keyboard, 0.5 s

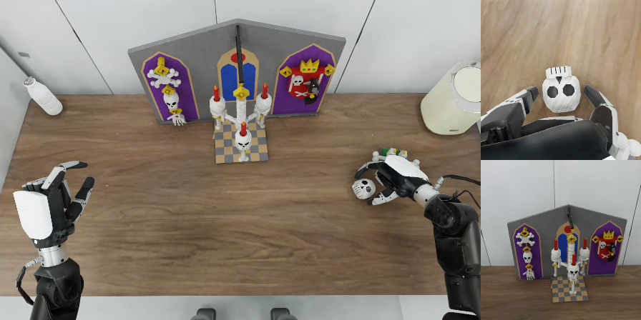R 328 818 283, -46 87 -17, -24 6 97, 63, tips -13 112 181, -9 197 174, -12 129 110, -34 125 105, -51 127 109. L -318 615 247, 58 31 75, -9 -89 44, 26, tips 53 133 169, 48 180 163, 41 131 105, 62 128 97, 78 128 96. Camera 849, 0 91 41, 100 0 0

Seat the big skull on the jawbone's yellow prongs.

R> x63 thumb 1 7 -1 index 1 -6 0 L> z6
